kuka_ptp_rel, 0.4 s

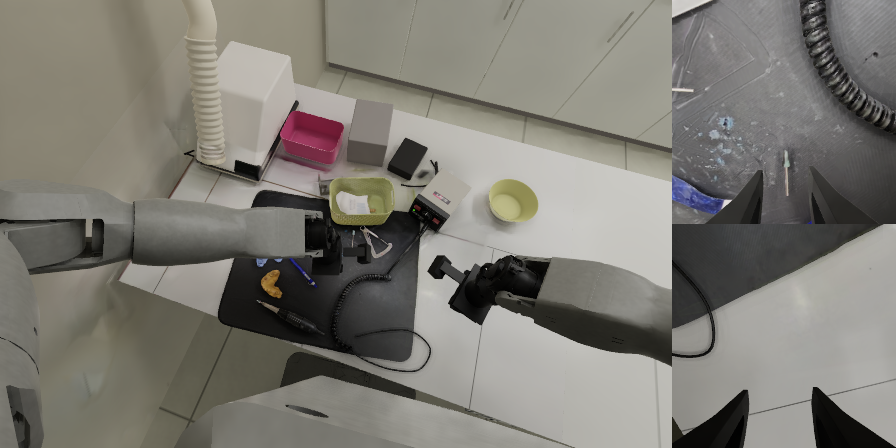R joints -63 -56 111 115 -61 -54 -7, 352 -166 142, 3 9 -100, 93 -38 0, 40. L joints 44 48 -95 -98 26 47 20, 391 131 48, 3 -17 -98, -98 -19 0, 28. Torso joints -136. Base. Head 14 66. Camera 145 72 878, 40 9 -91, 23 -97 1

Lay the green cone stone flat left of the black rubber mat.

R: GRIP(39.9)
L: PTP_REL {A1 -1.15, A2 0.00, A3 0.71, A4 1.29, A5 -1.60, A6 -0.73, A7 0.33}
L: GRIP(29.7)
